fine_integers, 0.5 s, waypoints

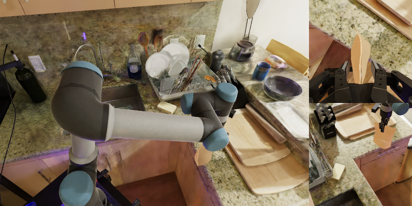R 523 -279 167, 0 0 -100, -4 -100 0, 43. Camera -5 -387 854, 55 46 -69, 64 -77 0
52262,-27853,16661,31363,-583,25,4254

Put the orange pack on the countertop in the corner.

52200,-27752,16458,31364,-668,19,40
